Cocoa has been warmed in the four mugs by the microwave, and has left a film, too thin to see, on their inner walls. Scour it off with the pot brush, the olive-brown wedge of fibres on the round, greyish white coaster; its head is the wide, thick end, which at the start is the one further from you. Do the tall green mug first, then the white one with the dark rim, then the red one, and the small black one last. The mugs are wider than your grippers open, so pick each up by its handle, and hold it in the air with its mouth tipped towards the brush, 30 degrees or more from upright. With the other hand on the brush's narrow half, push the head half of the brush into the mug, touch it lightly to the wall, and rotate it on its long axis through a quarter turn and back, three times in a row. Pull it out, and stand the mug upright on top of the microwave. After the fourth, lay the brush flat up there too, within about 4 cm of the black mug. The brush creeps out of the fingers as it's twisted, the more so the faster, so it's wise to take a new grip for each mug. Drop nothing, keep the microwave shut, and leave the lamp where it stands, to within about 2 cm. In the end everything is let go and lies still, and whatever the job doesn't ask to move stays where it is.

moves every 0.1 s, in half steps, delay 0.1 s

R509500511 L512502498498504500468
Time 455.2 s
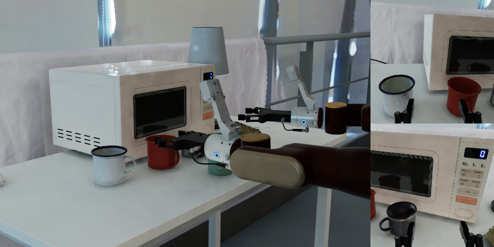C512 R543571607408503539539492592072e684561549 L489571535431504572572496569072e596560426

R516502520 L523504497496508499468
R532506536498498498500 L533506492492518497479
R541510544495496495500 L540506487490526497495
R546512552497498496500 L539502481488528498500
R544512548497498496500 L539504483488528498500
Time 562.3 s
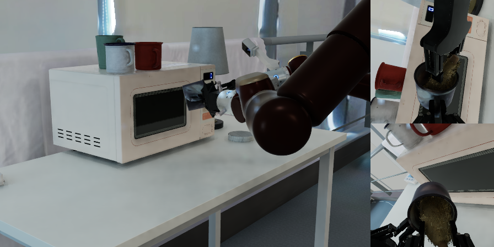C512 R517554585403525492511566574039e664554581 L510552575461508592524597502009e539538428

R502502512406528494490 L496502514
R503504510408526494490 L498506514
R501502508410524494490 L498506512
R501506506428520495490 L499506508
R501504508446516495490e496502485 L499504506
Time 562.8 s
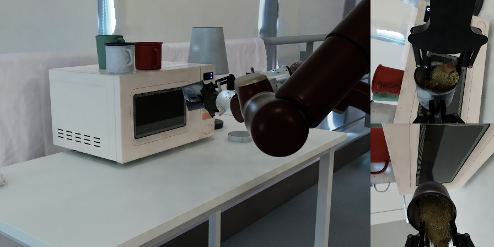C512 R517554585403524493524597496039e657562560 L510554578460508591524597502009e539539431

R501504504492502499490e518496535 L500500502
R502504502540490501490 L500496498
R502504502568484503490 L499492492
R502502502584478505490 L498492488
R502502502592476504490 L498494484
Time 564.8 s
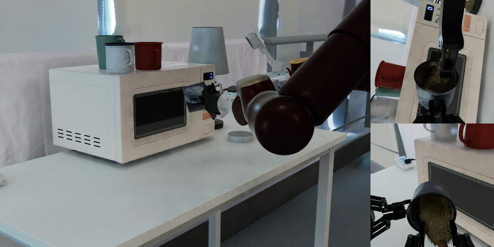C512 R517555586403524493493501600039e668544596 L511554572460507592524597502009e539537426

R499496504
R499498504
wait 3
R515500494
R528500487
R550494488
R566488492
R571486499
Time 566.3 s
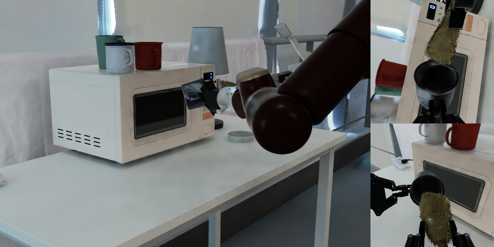C512 R539547590403524499499500600039e688535598 L510550573459510591529596502009e539537428

R519452543502518502490 L497426542512494467492
R512452546502520502490 L494426544512492469492
R502452545499518504490e491514495 L496434548510492467492
R495456542500516502490e481518493 L496430548512494467492
R489464539500516502490 L496434550512494467492
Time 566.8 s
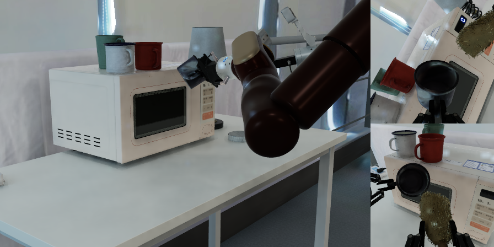C512 R542536603404522517517498598039e690534598 L509535584457517589558581512009e538541442

R485464534499514504490 L493440552510492467492
R483474536499514504490 L495442554511492465492
R481478540500514502490 L493444556511492465492
R477486537500512502490 L491448557510492467492
R475488537500512502490 L490452559510492467492
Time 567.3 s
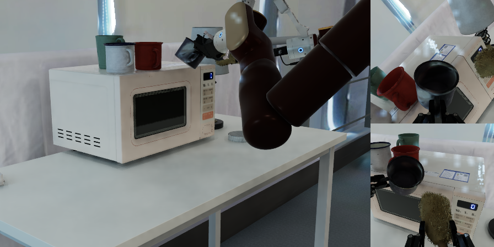C512 R538529614407520531531498595039e682538598 L508522597457524587579557523009e540543464

R475494537500514502490 L486460561510492467492
R475492537500514502490 L482464562510492467492
R473498535500512502490 L474478561508492467492
R473498539500512502490 L470486561509492465492
R473502537500512500490 L461506553509492465492
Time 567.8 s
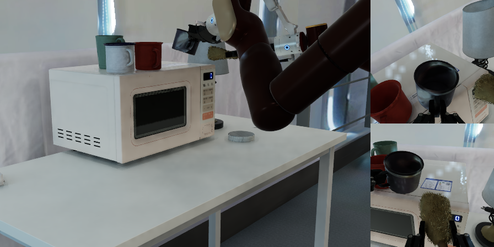C512 R533527626412518543544498590039e672541598 L504515613460530587590528533009e545540486

R473500537500512500490 L457518549508492467492
R474502533498506500490 L457530537508492473492
R476502529498502500490 L466530526507494479492e489482509
R481502522 L476528517504496484492e478482495
R482502518 L481520508
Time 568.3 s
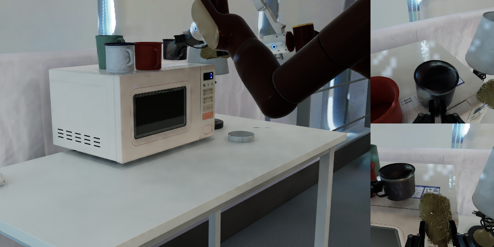C512 R527526636415518550550499586038e664541598 L495521622463534586592501539009e548535495

R482502516 L493512507
R484500516 L497510506
R487500510 L498510504e481492488
R489502505 L499506504e478490485
R490502501 L496504501
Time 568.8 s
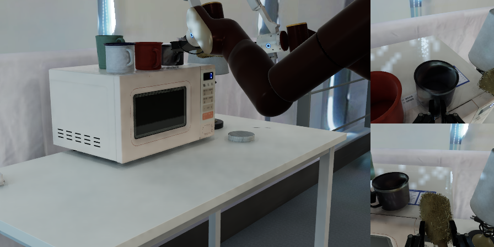C512 R524526641415518550551499586038e661540600 L492525623463535586592499540009e545534493

R488502502 L503500504
R487500504 L502504502
R487500504 L502506502
R490500499 L502506502e485492490
R495502495 Le483490490
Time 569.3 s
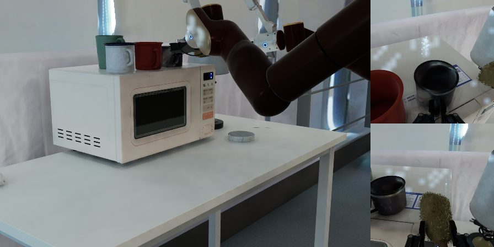C512 R522526644415518550551499586038e659539600 L492526623463534586592500540009e544534492

R495504491
R495504491
R497504492
R497504494
R497502496
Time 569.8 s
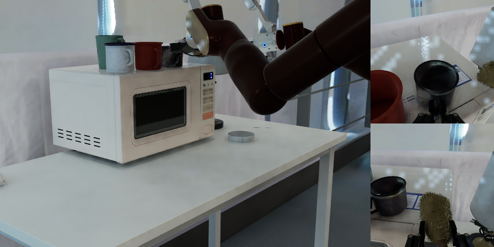C512 R522526644415518550550499586038e659539600 L492526623463534586592500540009e542533491

R499502496
hold
hold
L500502500500500500532
L500502500500500500532
L500498500500500500525
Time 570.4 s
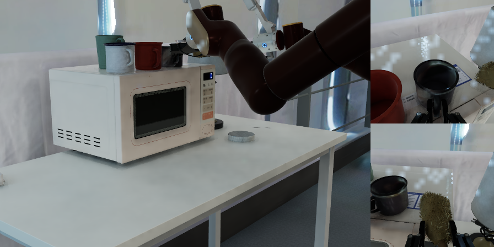C512 R522526643415518549550499587038e659539600 L492527623463534586592500540024e542533491

L500498500500500498507
hold
L498496500
hold
R489500505 L506492487
R479498509 L512486471
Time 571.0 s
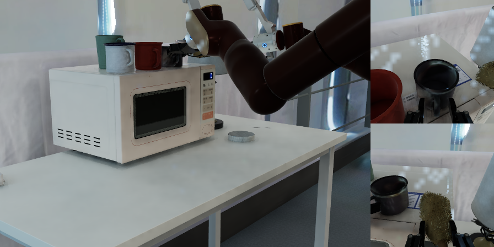C512 R521526643415518549550499587038e658539600 L493526623463535586592500540039e542533490

R463496517 L518478454
R455494522 L522472442
R470494514 L515478464e486508468
R472498513 L515474466e482502469
R468502514 L518468458
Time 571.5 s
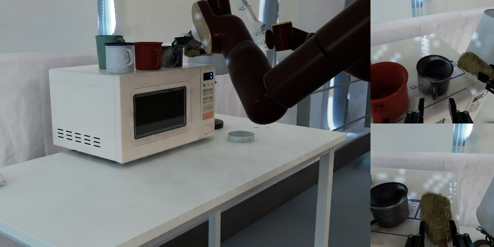C512 R514526646415518549550499587038e651537601 L497521613463535586592499540039e541537484

R468504514 L519462460
R483500510 L507482477
R481508506 L505486480
R475514505 L507488479e485494478
R475518503 L507482479e479490475
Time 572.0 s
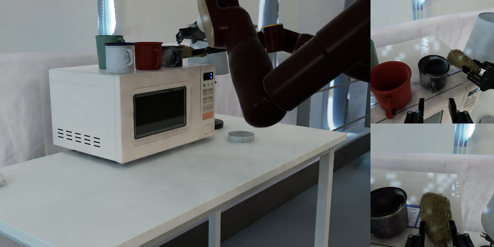C512 R507527649415518549550499587038e645536600 L500515606463535586592499539039e540538481

R481512506 L504484482
R487512504 L507490493
R494512501 L502498496
R496514501 Le484490486
R496514501 Le480486481
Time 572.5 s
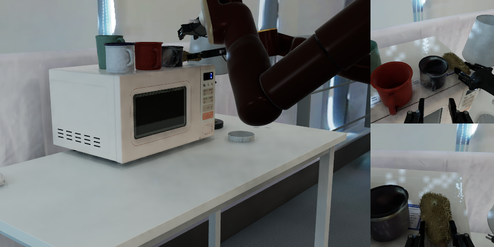C512 R504531649415518549550499587038e642536600 L501513603463534586592499539039e537536478

R498514502 L496498499
R498514500
R500510500
R500506500 Le489492489
R500504500 Le489492489
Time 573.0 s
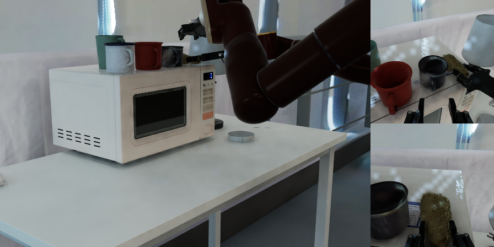C512 R503533649415518549550499587038e642536599 L501513603463534586592499539039e536535476

R500504500
hold
hold
hold
hold
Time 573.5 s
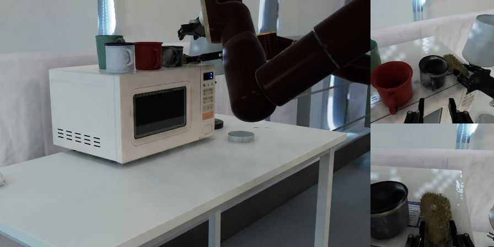C512 R503533649415518549550499587038e642536599 L501513603463535586592500540039e534534475

R500502500500500500521
R500502500500500500521
R500502500500500500517
hold
hold
